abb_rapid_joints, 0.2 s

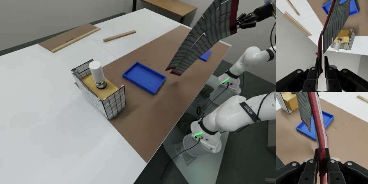R joints 9 -48 34 -128 29 133 -6, 282 40 465, 57 48 -67, 65 -76 0, 13. L joints -9 -19 -40 -75 41 74 84, 355 173 653, 64 45 -63, -76 51 -41, 12. Camera 264 981 717, 32 -49 -81, -74 -66 11
T_ROB_R: MoveAbsJ [9.1,-48.0,34.3,-127.8,29.2,133.4,-6.2], vmax, fine, tool0;
T_ROB_R: g_MoveTo 12.5;
T_ROB_L: MoveAbsJ [-9.2,-18.8,-39.6,-74.8,41.5,73.9,83.8], vmax, fine, tool0;
T_ROB_L: g_MoveTo 12.3;

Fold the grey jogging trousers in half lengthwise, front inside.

T_ROB_R: MoveAbsJ [9.8,-46.7,32.5,-126.0,28.1,130.5,-8.7], vmax, fine, tool0;
T_ROB_R: g_MoveTo 0.3;
T_ROB_L: MoveAbsJ [-9.3,-18.7,-39.5,-74.3,40.1,72.9,82.6], vmax, fine, tool0;
T_ROB_L: g_MoveTo 0.0;
